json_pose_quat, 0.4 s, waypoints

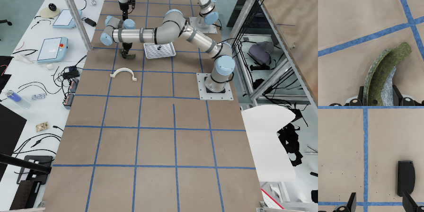R 714 -221 114, -1 0 -100, -1 100 0, 70. L 702 92 21, 24 -8 -97, -31 -95 0, 43. Camera 453 1113 1007, -3 -49 -87, -100 -1 4
{"right": {"position": [0.714, -0.221, 0.114], "rotation": [0.003, 0.004, -1.000, 0.001], "gripper": 0.070}, "left": {"position": [0.702, 0.092, 0.021], "rotation": [0.020, 0.980, -0.154, 0.128], "gripper": 0.043}}

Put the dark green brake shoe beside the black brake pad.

{"right": {"position": [0.714, -0.220, 0.114]}, "left": {"position": [0.678, 0.091, 0.076], "rotation": [0.017, 0.986, -0.129, 0.108], "gripper": 0.070}}
